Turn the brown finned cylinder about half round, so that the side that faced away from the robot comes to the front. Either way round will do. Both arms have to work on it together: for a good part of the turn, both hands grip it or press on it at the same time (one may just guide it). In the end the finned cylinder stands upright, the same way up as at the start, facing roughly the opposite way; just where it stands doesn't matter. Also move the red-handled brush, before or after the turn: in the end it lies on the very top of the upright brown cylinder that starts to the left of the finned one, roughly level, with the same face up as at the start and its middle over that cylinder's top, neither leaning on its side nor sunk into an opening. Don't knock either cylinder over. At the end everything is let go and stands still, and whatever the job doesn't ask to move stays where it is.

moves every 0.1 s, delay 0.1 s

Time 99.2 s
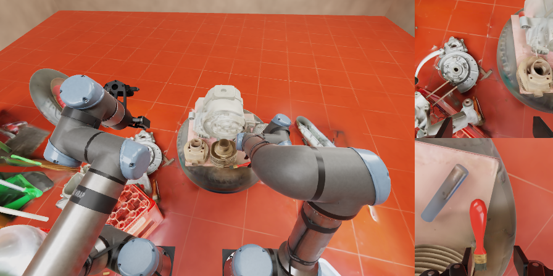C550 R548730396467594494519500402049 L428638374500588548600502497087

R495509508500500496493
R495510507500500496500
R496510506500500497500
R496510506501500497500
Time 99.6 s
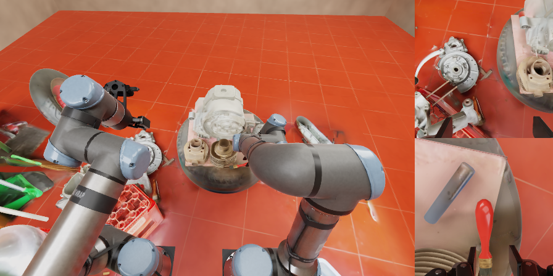C550 R546733398470595494519500402040 L428638374500588548600502497087

R497509505
R498509503
R499508502
R499508501
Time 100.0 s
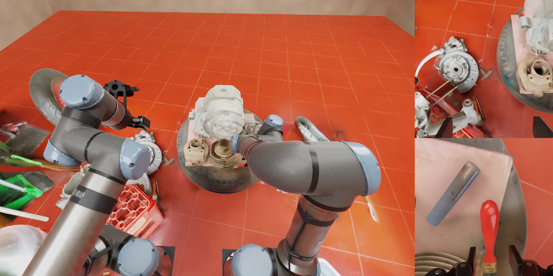C550 R546735399472596495519500402040 L428638374500588548600502497087

R499507501
R499507501
R499507501
R499505501
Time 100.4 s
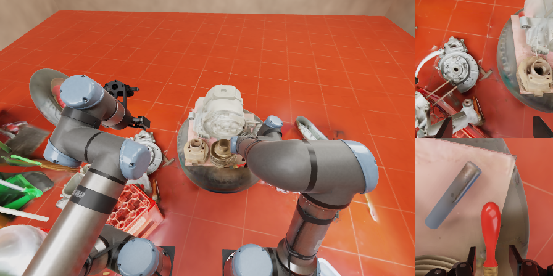C550 R545736399472596495519500402040 L428638374500588548600502497087

R500505501
R500504500
R500504500
R500504500
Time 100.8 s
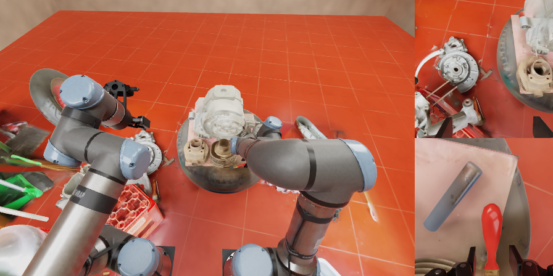C550 R545738399472596495519500402040 L428638374500588548600502497087

R500505500
R500505500
R500505500
R500505500
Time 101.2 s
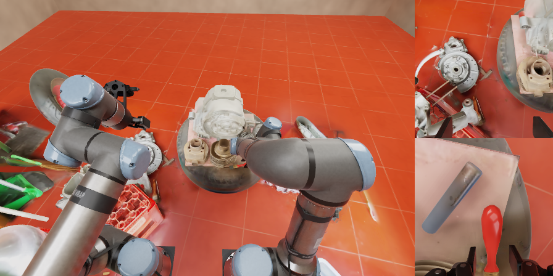C550 R545739399472596495519500402040 L428638374500588548600502497087

R500504500
R500504500
R500504500
R500503500
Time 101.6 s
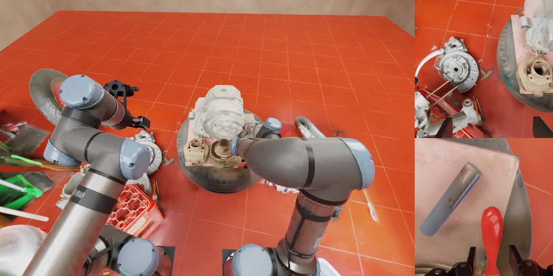C550 R545740399472596495519500402040 L428638374500588548600502497087

R500502500
hold
hold
hold
R500500500500501499460
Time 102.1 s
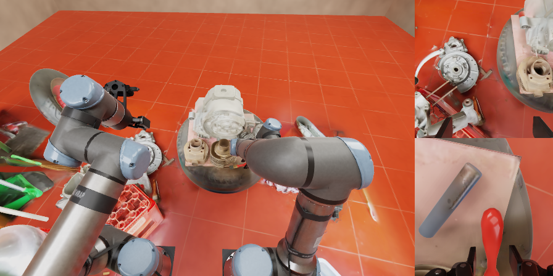C550 R545740399472596495519500402040 L428638374500588548600502497087

R500500500500501499460
R500500500500500499460
hold
R500499501500500500470
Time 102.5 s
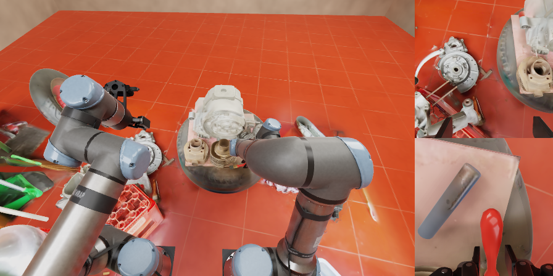C550 R545741399473596495518500402026 L428638374500588548600502497087

R500499501500500500479
R500499501500500500479
R500499501500500500479
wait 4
R501495500
R502490500
R503485500
R504481500
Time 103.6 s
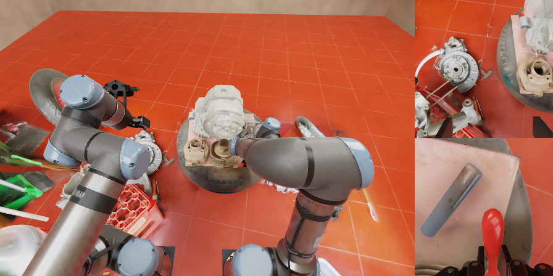C550 R545739399473596495519500402022 L428638374500588548600502497087

R504484500
R504482500
R504481500
R503485500
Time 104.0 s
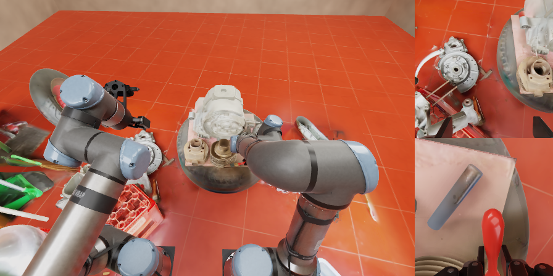C550 R546735400473596495519500402022 L428638374500588548600502497087

R504483500500501500490
R504482500500502500490
R503485500
R503483500500504500490
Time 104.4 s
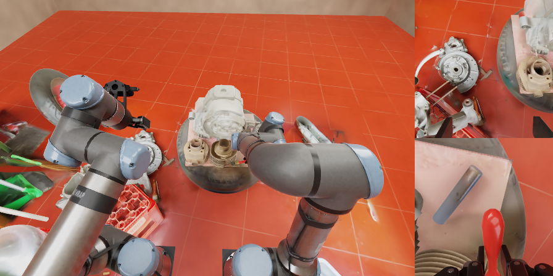C550 R547731400473596495518500402022 L428638374500588548600502497087

R503481500500505500490
R502485500500504500490
R502483500500505500490
R502481500500506500490
